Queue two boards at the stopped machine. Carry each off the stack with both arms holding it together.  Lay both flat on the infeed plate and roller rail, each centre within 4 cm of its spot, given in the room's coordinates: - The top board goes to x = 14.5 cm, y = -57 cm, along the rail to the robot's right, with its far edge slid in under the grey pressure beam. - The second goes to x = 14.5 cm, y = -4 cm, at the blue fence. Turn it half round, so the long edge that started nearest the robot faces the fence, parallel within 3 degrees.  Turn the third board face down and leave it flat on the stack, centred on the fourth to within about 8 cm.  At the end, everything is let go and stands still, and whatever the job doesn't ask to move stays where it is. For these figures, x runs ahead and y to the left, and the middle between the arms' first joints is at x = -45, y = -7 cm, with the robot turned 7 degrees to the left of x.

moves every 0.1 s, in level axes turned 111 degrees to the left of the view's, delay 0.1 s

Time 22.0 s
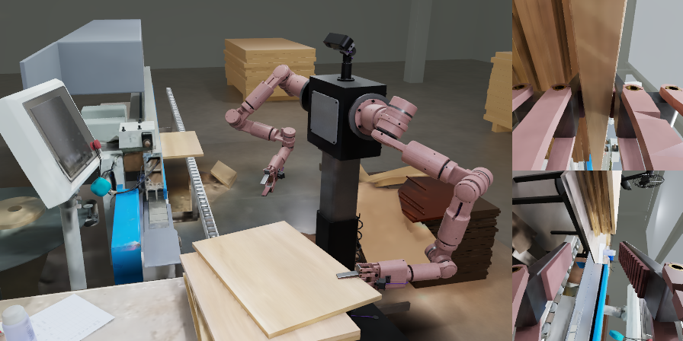C552 R510641317427526563482403518049e611595309 L345645322518500598500400500015e328582232

R487502496 L509499498
R488501497501498501500 L509500498500499500490
R486501496502498502500 L509500498
R486501496502498502500 L509499498
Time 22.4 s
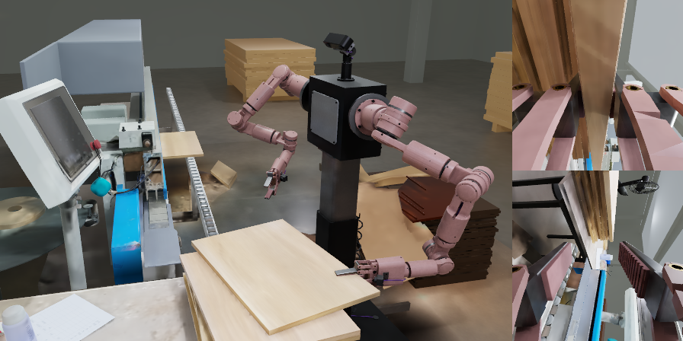C552 R504641315425523562483403515049e608597308 L349645321517500599500400500015e328582230

R487501496501498502500 L509500498
R486501496502498502500 L509500498500499500490
R486501496502498502500 L509500498
R487502496501498502500 L509500498
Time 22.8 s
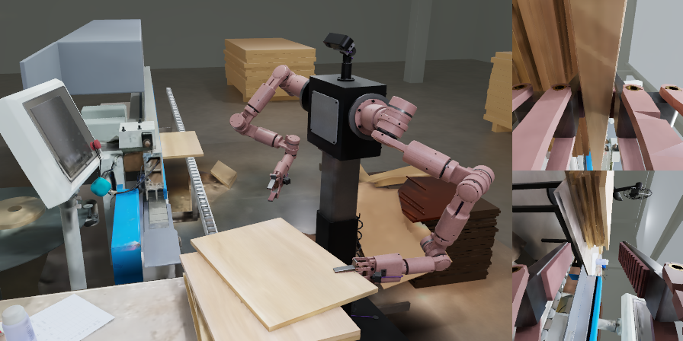C552 R498642314422518560486402512049e604599306 L353645320516500599500400500015e329582229

R487501497 L509500498
R487501498502499502495 L509500498500499500490
R486501499502499503495 L509500498
R487503500501499502500 L509499498
